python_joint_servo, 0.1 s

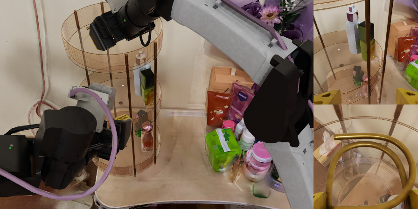R joints 47 124 137 -56 4 2, 398 97 423, 55 49 -68, 67 -74 2, 69. L joints -70 54 30 0 -47 -17, 212 87 348, 91 -33 -27, -34 -94 -1, 47. Camera -225 -15 806, 72 2 -69, 3 -100 0
right.servo_j([0.817, 2.169, 2.397, -0.974, 0.069, 0.040])
right.gripper.move(0.069)
left.servo_j([-1.220, 0.940, 0.521, 0.009, -0.828, -0.304])
left.gripper.move(0.047)

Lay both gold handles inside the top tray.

right.servo_j([0.821, 2.171, 2.385, -0.961, 0.057, 0.048])
right.gripper.move(0.062)
left.gripper.move(0.048)
